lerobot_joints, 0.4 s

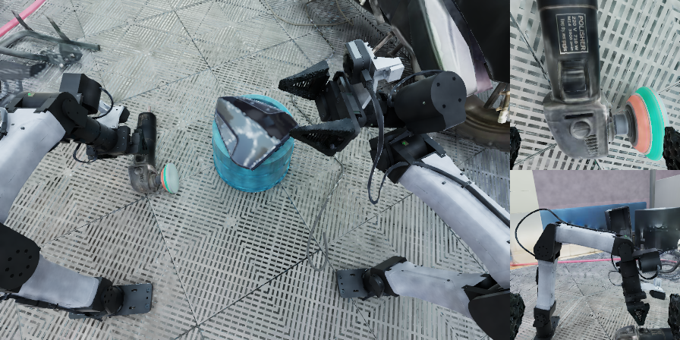R joints 21 81 68 40 -71 30, 272 -76 451, -5 99 14, 99 6 -9, 94. L joints -3 103 88 -65 9 -5, 370 305 145, 15 -16 -98, 0 -99 17, 93. Camera 50 6 744, 39 -6 -92, -6 -100 4
{"right_j1.pos": 20.7, "right_j2.pos": 81.3, "right_j3.pos": 67.6, "right_j4.pos": 40.0, "right_j5.pos": -70.7, "right_j6.pos": 30.1, "right_grip.pos": 100, "left_j1.pos": -3.2, "left_j2.pos": 103.3, "left_j3.pos": 88.0, "left_j4.pos": -65.3, "left_j5.pos": 8.9, "left_j6.pos": -4.9, "left_grip.pos": 99}

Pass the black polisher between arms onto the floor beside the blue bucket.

{"right_j1.pos": 20.7, "right_j2.pos": 81.3, "right_j3.pos": 67.6, "right_j4.pos": 40.0, "right_j5.pos": -70.7, "right_j6.pos": 30.1, "right_grip.pos": 100, "left_j1.pos": -3.2, "left_j2.pos": 103.0, "left_j3.pos": 88.1, "left_j4.pos": -69.7, "left_j5.pos": 9.5, "left_j6.pos": -4.9, "left_grip.pos": 100}
